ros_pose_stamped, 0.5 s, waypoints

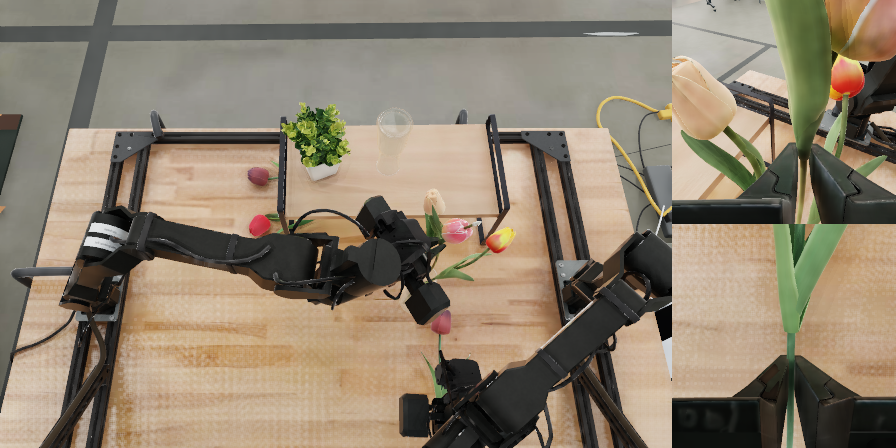R -227 -166 61, 0 18 -98, -4 -98 -18, 3. L 1 -138 276, 43 -82 -37, -88 -47 1, 7. Camera -300 10 1014, 42 0 -91, 0 -100 0
right_pose: {position: {x: -0.2271, y: -0.1664, z: 0.0609}, orientation: {x: -0.996, y: 0.020, z: 0.000, w: 0.089}}
right_gripper: {position: 0.0029}
left_pose: {position: {x: 0.0014, y: -0.1381, z: 0.2764}, orientation: {x: 0.710, y: -0.423, z: 0.481, w: 0.293}}
left_gripper: {position: 0.0067}

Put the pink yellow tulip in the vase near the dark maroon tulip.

right_pose: {position: {x: -0.2366, y: -0.0426, z: 0.0587}, orientation: {x: -0.939, y: -0.330, z: 0.028, w: 0.092}}
right_gripper: {position: 0.0000}
left_pose: {position: {x: 0.0003, y: -0.1364, z: 0.1890}, orientation: {x: 0.709, y: -0.421, z: 0.482, w: 0.296}}
left_gripper: {position: 0.0000}
